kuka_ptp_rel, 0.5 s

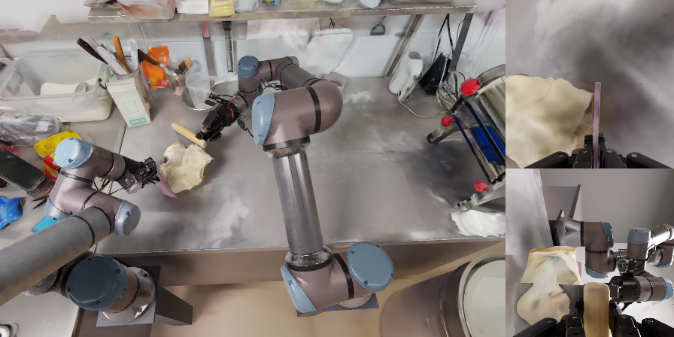R joints 101 -35 60 -26 -38 -88, 469 113 148, -75 67 -2, -2 1 100, 28. L joints 66 -112 152 -153 -102 -63, 337 268 108, 27 -33 -91, -56 71 -42, 7. Camera -143 -31 923, 53 -3 -85, -6 -100 0

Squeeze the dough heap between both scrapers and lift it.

R: PTP_REL {A1 2.15, A2 0.38, A3 -0.85, A4 0.18, A5 2.03, A6 0.36}
R: GRIP(0.4)
L: PTP_REL {A1 5.19, A2 -1.47, A3 0.34, A4 2.27, A5 -1.95, A6 4.84}
L: GRIP(0.3)
